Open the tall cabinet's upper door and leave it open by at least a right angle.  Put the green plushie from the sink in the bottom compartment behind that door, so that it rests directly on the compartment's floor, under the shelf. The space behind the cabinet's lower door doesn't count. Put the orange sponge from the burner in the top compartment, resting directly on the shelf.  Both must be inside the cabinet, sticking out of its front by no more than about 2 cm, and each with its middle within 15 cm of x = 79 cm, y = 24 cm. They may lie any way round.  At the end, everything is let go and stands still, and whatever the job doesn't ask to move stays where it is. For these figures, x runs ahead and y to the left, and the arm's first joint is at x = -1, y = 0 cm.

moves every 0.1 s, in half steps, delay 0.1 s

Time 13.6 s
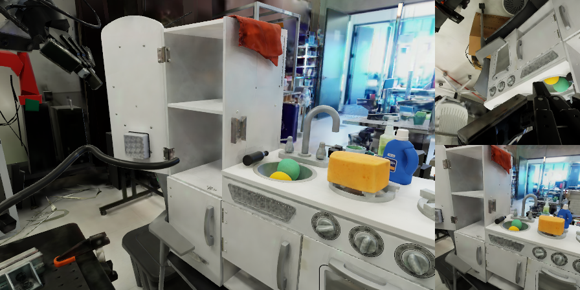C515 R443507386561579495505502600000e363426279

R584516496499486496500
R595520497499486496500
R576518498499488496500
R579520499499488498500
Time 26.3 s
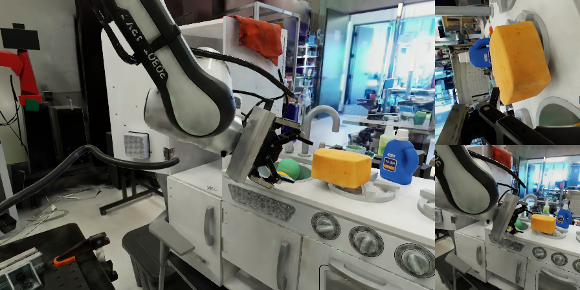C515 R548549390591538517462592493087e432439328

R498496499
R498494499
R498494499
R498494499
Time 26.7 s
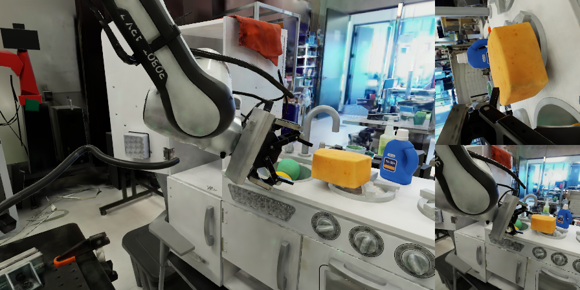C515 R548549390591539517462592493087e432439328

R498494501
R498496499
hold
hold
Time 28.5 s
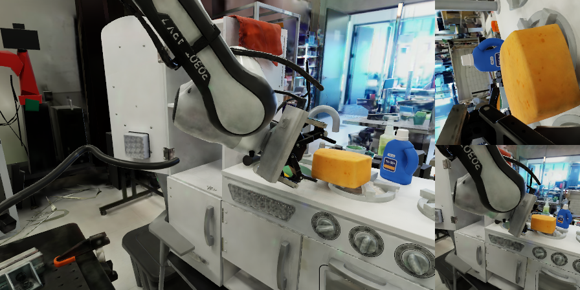C515 R562548392590538521463592492087e439446329

R532520512
R521504507500498492500
R514488505504498482500
R509478502506500476500
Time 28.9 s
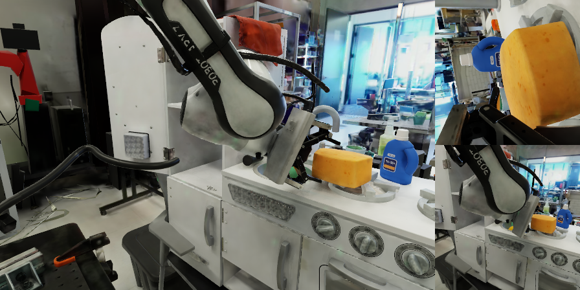C515 R565549393590537522464593491087e441448330

R500476500507502473500
R496484499507502481500
R494488500505502488500
R496492499504500493460
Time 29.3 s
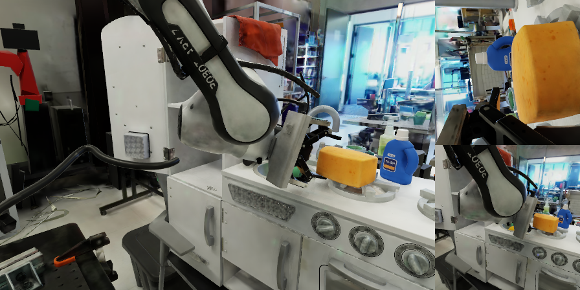C515 R565546394594527522474596493087e441448330

R498492501503500495460
R498494501503500497460
R498496501503502497460
R498498501503502497460
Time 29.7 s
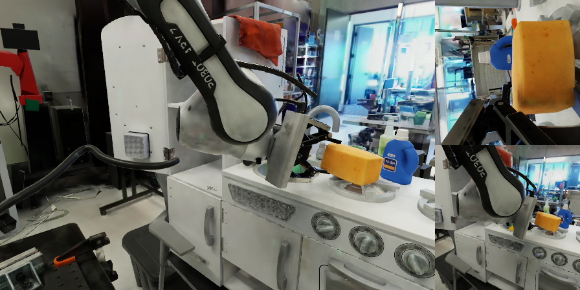C515 R565545394594525523476597493062e440447330

R499500498502500499460
R501502498500500500460
R503500497500500500460
R503500497500500500460
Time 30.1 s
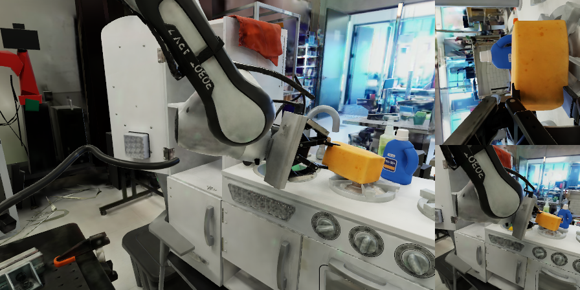C515 R565545394594524523477597494047e440447330

R501500498500500500460
hold
hold
hold
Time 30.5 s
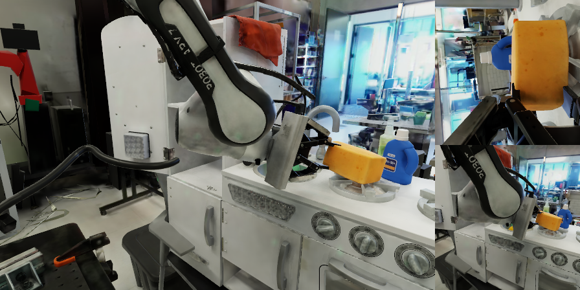C515 R565545394594524523477597495047e440447330

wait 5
R489474497
R476446494
R438424486
R402410475500500500490
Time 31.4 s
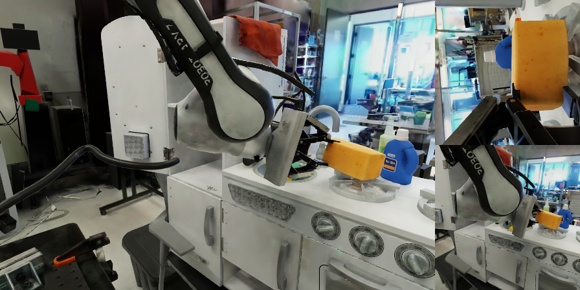C515 R564542394594523523477597495047e438445329

R384424469498500501490
R380438464498500499490
R387452464
R413468470
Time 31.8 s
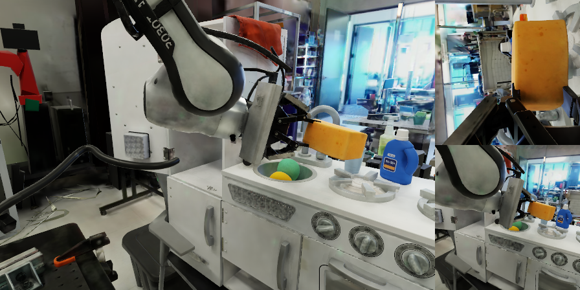C515 R550531391594523526478597494047e427434324

R418470472501504498490
R417468475
R410464475501502498490
R426468481
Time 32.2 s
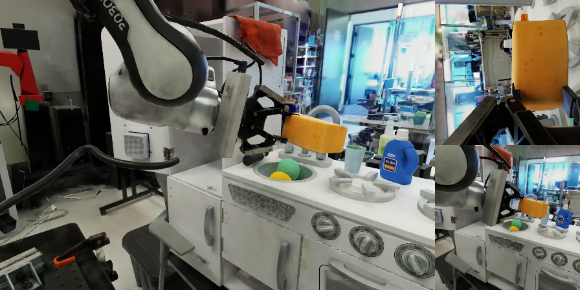C515 R538527388594522526479598494047e418428319

R424462479503502497490
R420460478503504497490
R411458476503504497490
R424464481
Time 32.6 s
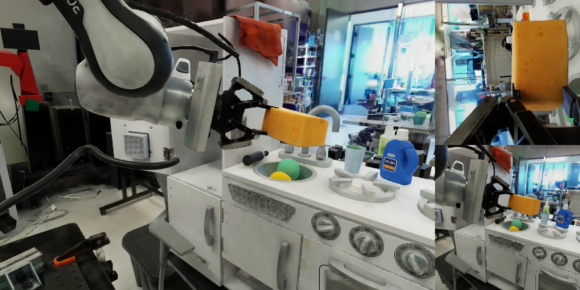C515 R527524385594521527480598494047e409424315

R424462485503502495490
R421460490
R411460493501500496490
R427464497
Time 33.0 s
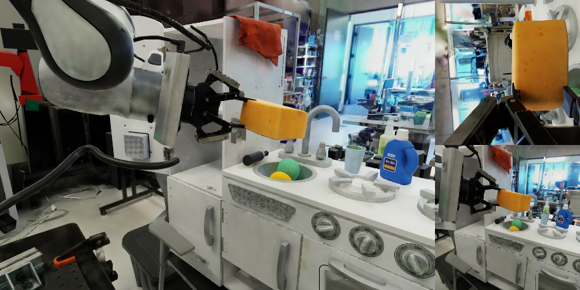C515 R515520383594519528481598495047e399421310

R424462504
R423462513499500498490
R413460523499498498490
R429466521
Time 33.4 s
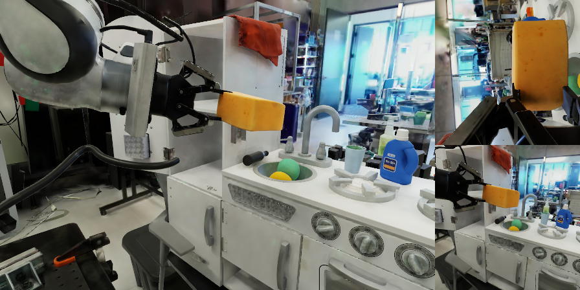C515 R504516384594519529482598495047e390420305

R431468529498496501490
R431470537
R424472549499496502490
R436476546
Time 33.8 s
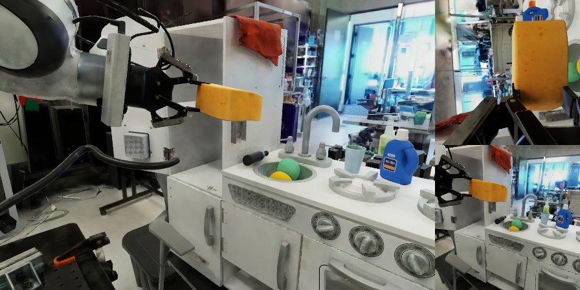C515 R493512388593518531483598495047e383420301

R437478552499494502490
R438478556497494505490
R431478566497492505490
R443480559497494505490
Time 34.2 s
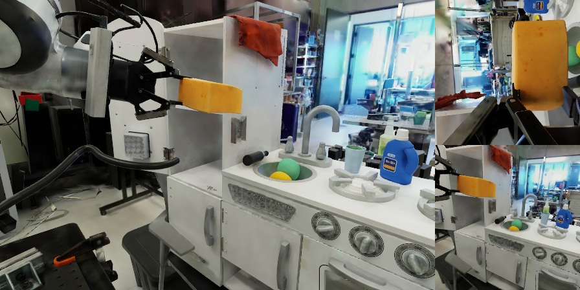C515 R484510395592517534484598494047e379420299

R441480564500492506490
R440478568500492506490
R432476578498492507490
R445478571498494507490
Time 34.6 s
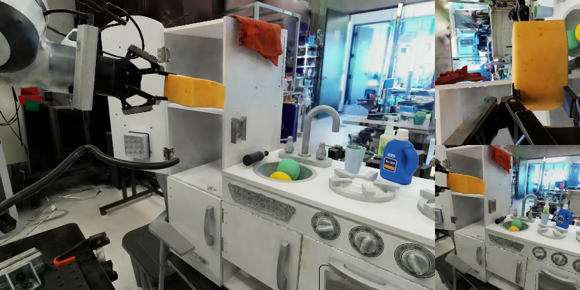C515 R475508402591518538484598493047e377420298

R447478579498492507490
R451478586498492507490
R447480597498490509490
R457486586498492509490
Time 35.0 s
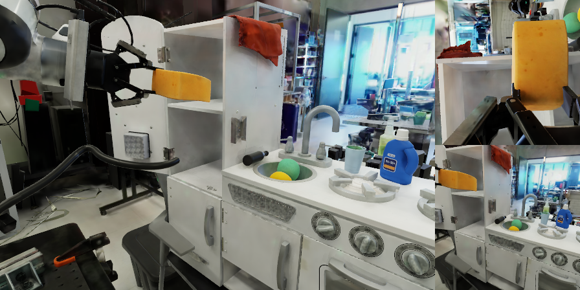C515 R467505410589518541484598492047e376420298

R476494596496492509490
R492498608497492511490
R502500622495492512490
R504504607495494512490
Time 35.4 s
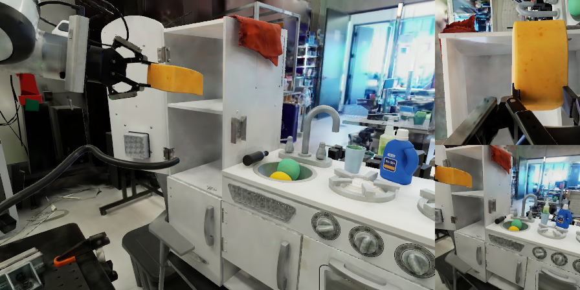C515 R463502419588518545484598491047e378420301

R520510606495494512490
R536514604495494512490
R551512611495494512490
R548512595497494511490
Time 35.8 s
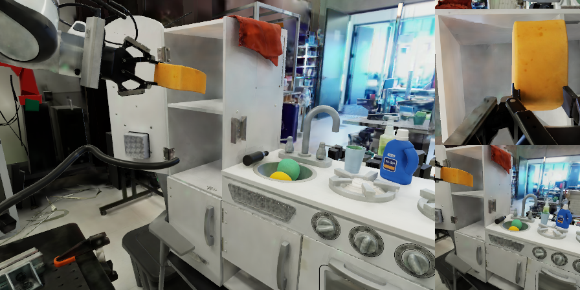C515 R465502430586520546482598490047e384420308

R559514594497494511490
R567514594496492509490
R575512600496492509490
R563512589496494509490
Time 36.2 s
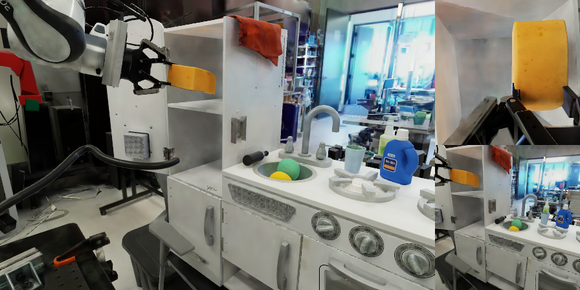C515 R473502439585522548481597489047e392421316

R563516587496494507490
R558518586496492507490
R555518582496492507490
R553518575496494507490
